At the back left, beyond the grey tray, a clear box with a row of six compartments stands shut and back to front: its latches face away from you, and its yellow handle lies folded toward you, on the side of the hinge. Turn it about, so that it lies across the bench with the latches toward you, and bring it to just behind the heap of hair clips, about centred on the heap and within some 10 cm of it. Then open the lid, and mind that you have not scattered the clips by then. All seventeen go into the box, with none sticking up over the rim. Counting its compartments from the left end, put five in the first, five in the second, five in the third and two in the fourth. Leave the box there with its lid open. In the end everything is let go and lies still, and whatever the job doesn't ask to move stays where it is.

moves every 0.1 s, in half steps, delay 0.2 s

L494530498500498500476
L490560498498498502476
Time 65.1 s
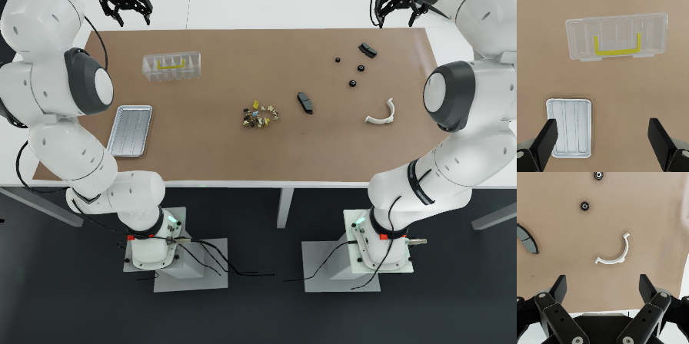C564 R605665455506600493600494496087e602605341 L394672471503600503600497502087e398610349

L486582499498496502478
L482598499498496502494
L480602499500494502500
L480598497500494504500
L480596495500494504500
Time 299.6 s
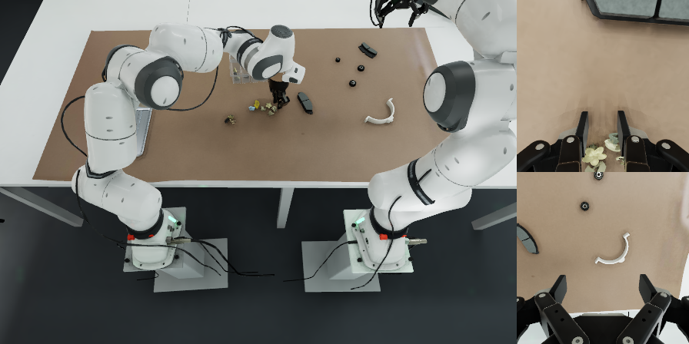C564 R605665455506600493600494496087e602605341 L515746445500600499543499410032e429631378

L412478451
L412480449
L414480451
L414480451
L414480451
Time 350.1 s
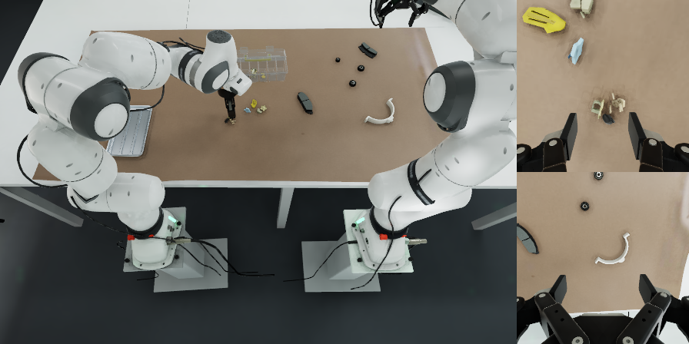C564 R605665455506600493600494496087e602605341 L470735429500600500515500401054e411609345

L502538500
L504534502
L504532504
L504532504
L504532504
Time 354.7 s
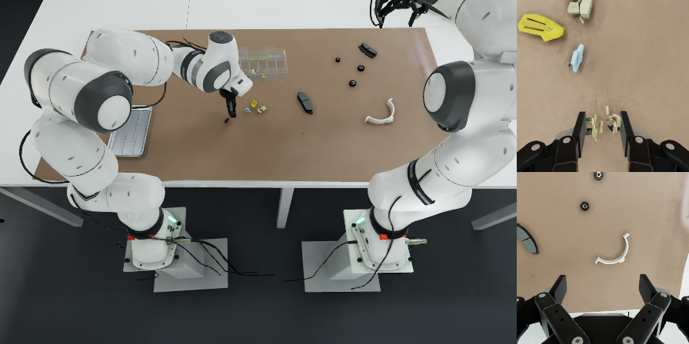C564 R605665455506600493600494496087e602605341 L471736430500600498507498400037e411610348

L520370507502520500490
L533358515502510500490
L541352520
L529394513
L514436503
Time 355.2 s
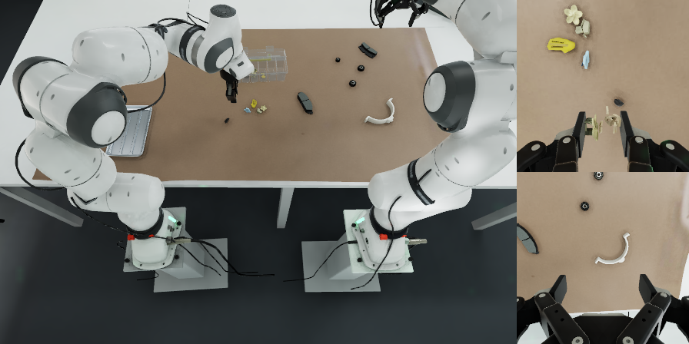C564 R605665455506600493600494496087e602605341 L475715433499600500491500400037e411608341

L502474494
L496494490
L496498488
L496496490
L496496492
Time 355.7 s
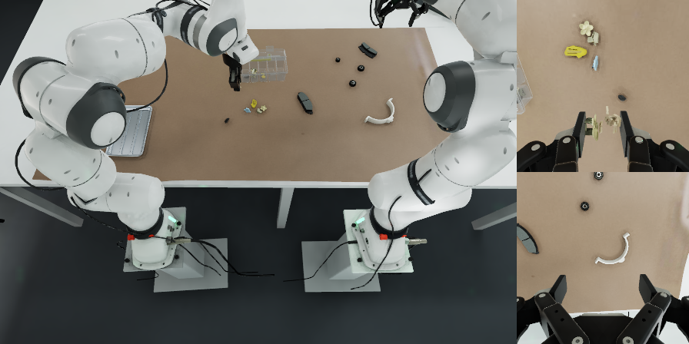C564 R605665455506600493600494496087e602605341 L478705435499600500490500400037e411608340

L496496492
L496496492
L496496492
L496496492
L496496492
L494496494
L494496494
L494498496
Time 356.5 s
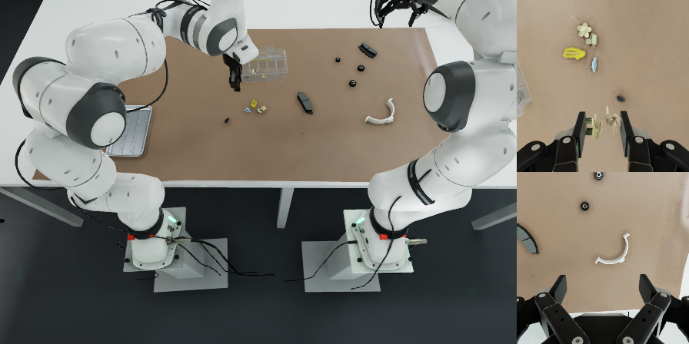C564 R605665455506600493600494496087e602605341 L478705435500600499489499401037e411608340

L494498498
L496500500
hold
L498502502
L498502504
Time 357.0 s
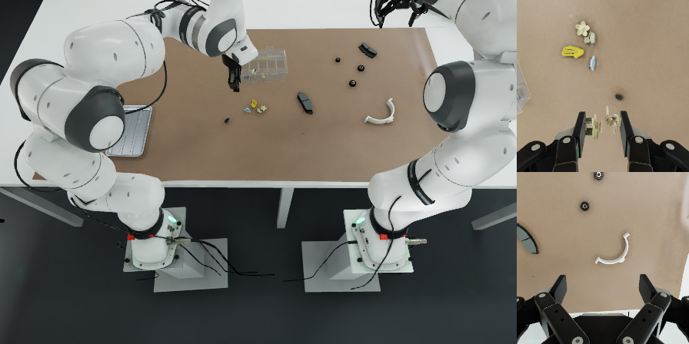C564 R605665455506600493600494496087e602605341 L478705434500600500489500401037e411608338

L498502504
L500502504
L500502504
L500502504
L500502504
L500502504
L504526488
L509552472
L513562465
L518574455
L520578451
L520570455
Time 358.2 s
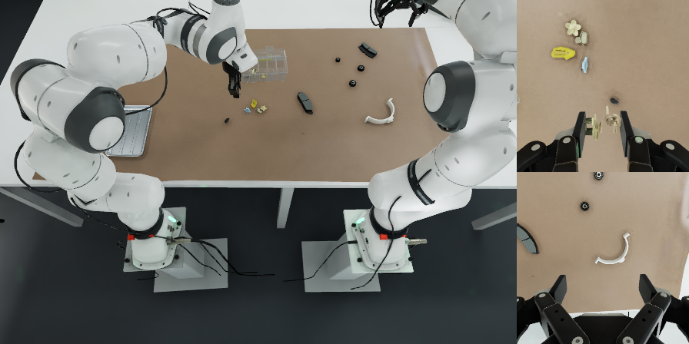C564 R605665455506600493600494496087e602605341 L477711430499600499489499401037e411608338

L520572459
L521572465
L521570477
L521568485
L522566495
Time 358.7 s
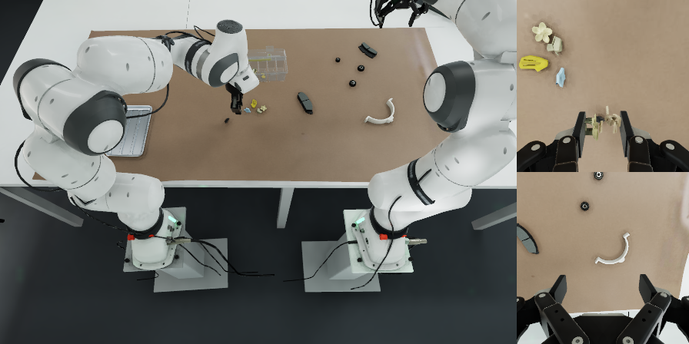C564 R605665455506600493600494496087e602605341 L478724423499600499488499401037e412608338

L524568501
L524554505
L526552507
L526550507
L526548507
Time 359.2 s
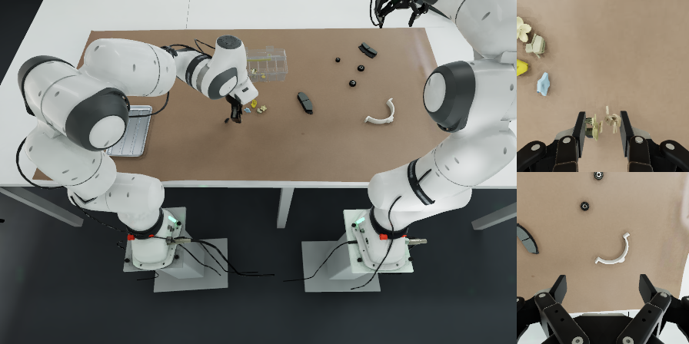C564 R605665455506600493600494496087e602605341 L478734420500600499489499401037e412609340

L526540507
L526536507
L526534507
L524534507
L524536505
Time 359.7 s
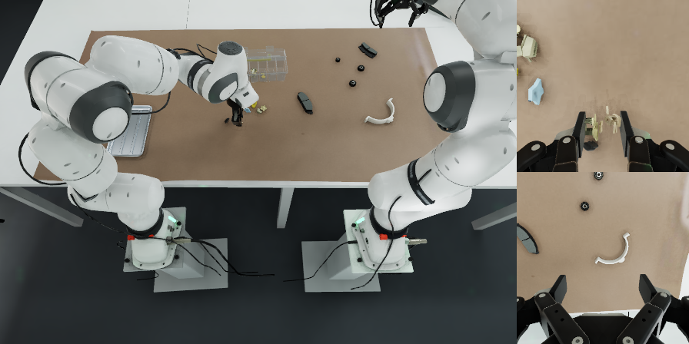C564 R605665455506600493600494496087e602605341 L478739420500600499489499401037e413609345

L524536505
L524534507
L524528507
L524522507
L524518507
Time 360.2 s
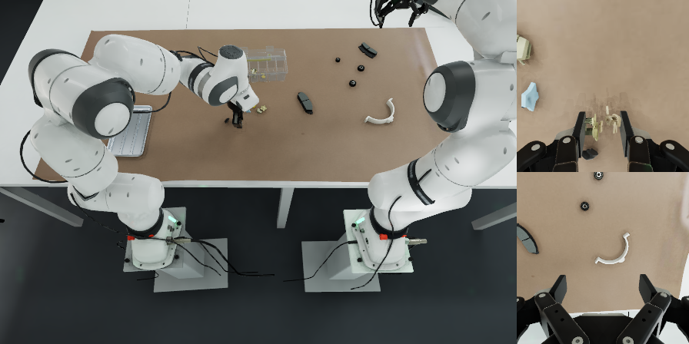C564 R605665455506600493600494496087e602605341 L478742420500600499489499401037e413610347

L524516507
L522514505
L518510505
L512504508
L506500510
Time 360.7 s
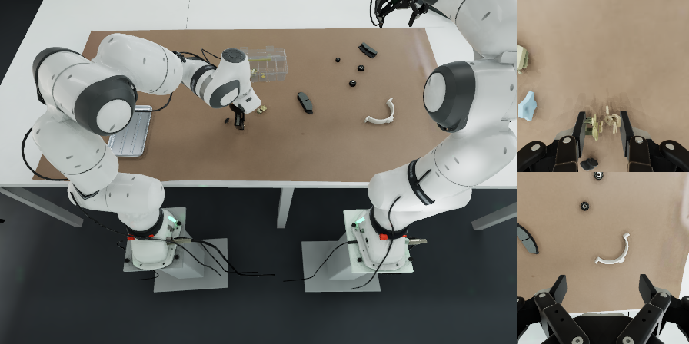C564 R605665455506600493600494496087e602605341 L480744420500600500489500401037e413611349

L504498510
L502498506
hold
hold
hold
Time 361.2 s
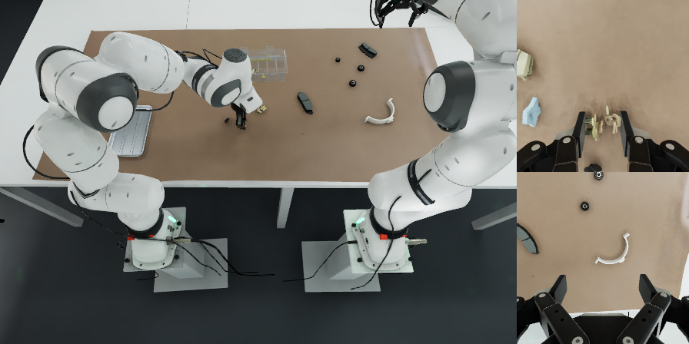C564 R605665455506600493600494496087e602605341 L481745421500600500489500401037e414611351

L500498500500500500514
L500498500500500500514
L500498500500500500514
L500498500500500500509
hold
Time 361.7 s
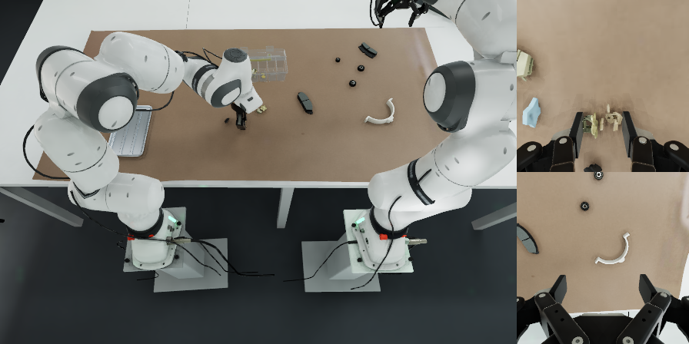C564 R605665455506600493600494496087e602605341 L481745421500600500489500401046e414611351

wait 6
L498468498
L498438498
L498408498
L494386492
L492376488
L489374484
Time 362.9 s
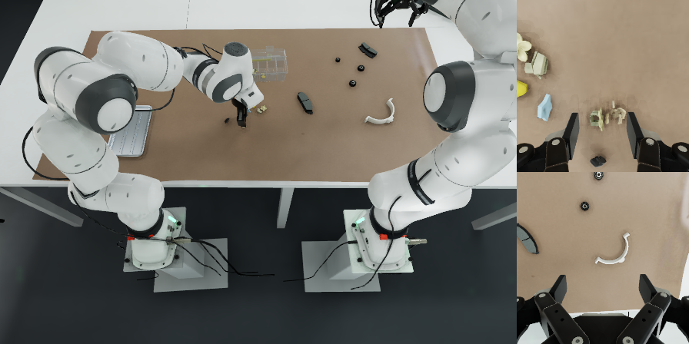C564 R605665455506600493600494496087e602605341 L482739423500600500490500400050e413611349

L487408482
L487444480
L489476480
L489492482
L489498482
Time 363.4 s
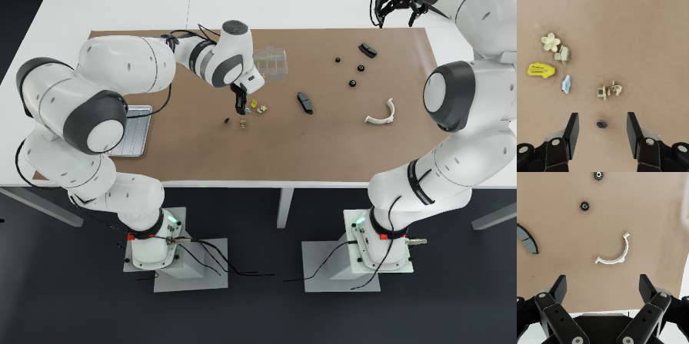C564 R605665455506600493600494496087e602605341 L482722423499600502491502400050e412608338

L491498482
L491498482
L491498482
L491498482
L491498482
L491498482
L491496484
L492496488
L492494492
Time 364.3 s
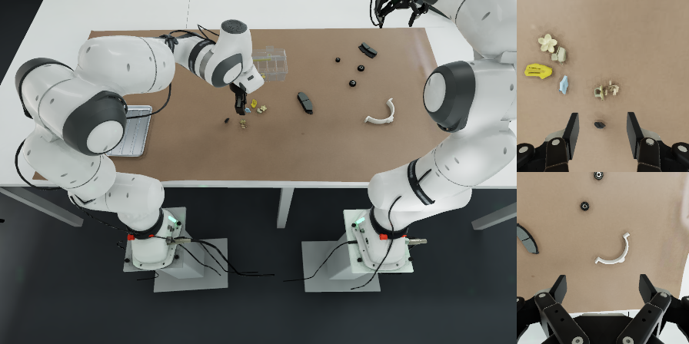C564 R605665455506600493600494496087e602605341 L482722422500600500490500401050e412608338

L492494494
L494494494
L494494494
L494494494
L494494496
L494494496
L494494496
L494496496
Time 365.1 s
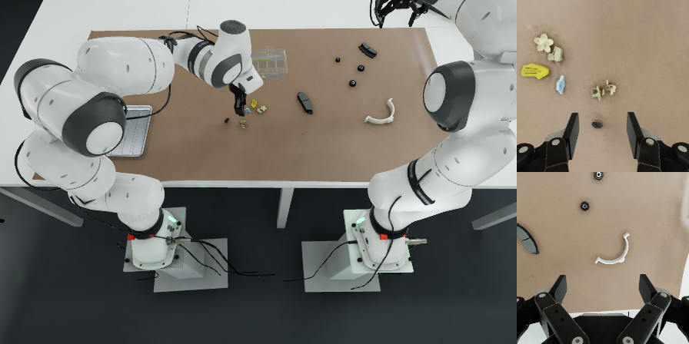C564 R605665455506600493600494496087e602605341 L482722422500600500489500401050e412608337

L496496496
L496496498
L496496498
L496496498
L496496498
L496496498
L496496498
L496498498
L496498498
hold
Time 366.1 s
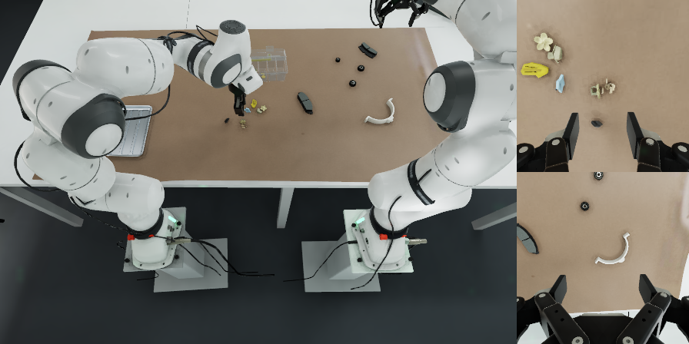C564 R605665455506600493600494496087e602605341 L481722421500600500489500401050e412608336

hold
hold
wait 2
L480504507500514500495
L460506513500530500495
L445508518500542500500
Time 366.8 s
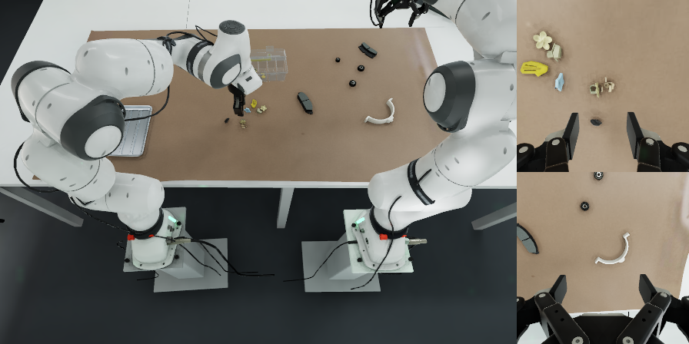C564 R605665455506600493600494496087e602605341 L481721421500600500488500401050e412608335

L437508520500546500500
L441512520502548500500
L447518518502550500500
L459530516502538498500
L469538515504526498500
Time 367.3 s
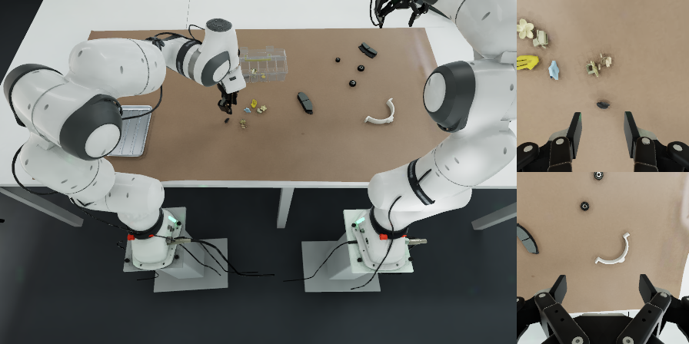C564 R605665455506600493600494496087e602605341 L470723424499600499462499408045e410607334

L478540513504516498500
L490540510504510498500
L498536510
L502534512
L505532514
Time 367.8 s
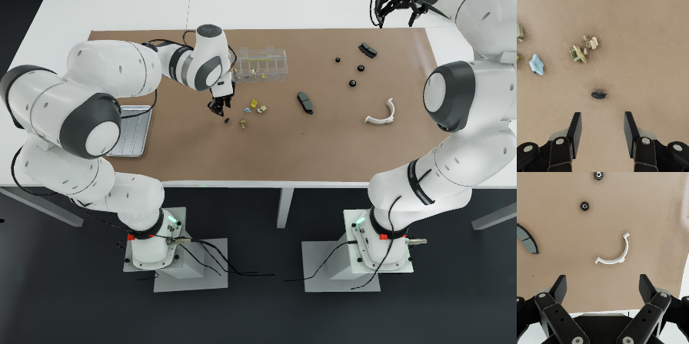C564 R605665455506600493600494496087e602605341 L464728425500600499448499414045e409607334

L507534516
L507536518
L507538518
L509534520
L509530520
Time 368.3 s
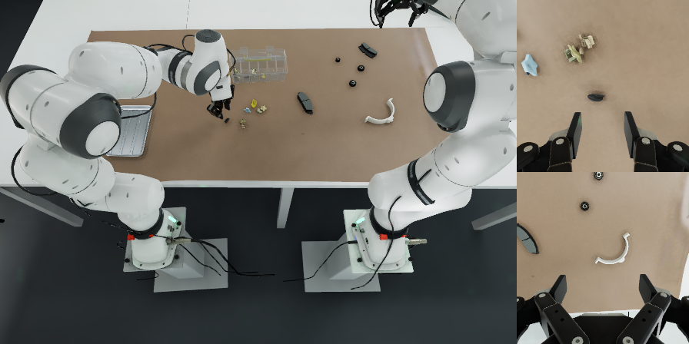C564 R605665455506600493600494496087e602605341 L463731424500600500448500415045e409607334

L509524520
L509522520
L509522520
L509520520
L509522520
L509522520
L509522520
L509522520
L509522520
L507520518
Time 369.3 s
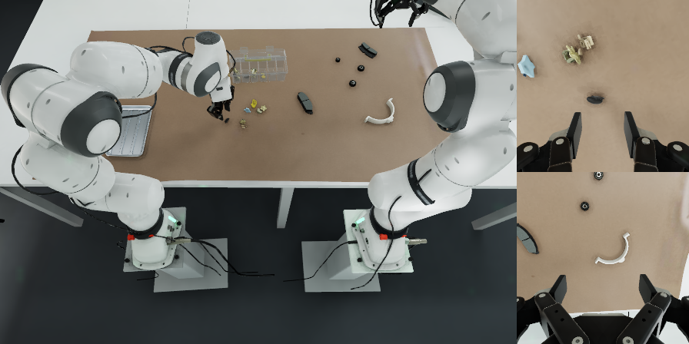C564 R605665455506600493600494496087e602605341 L464732424501600500448500415045e409607336

L507514514
L508506510
L508498506
L506494504
L502492500
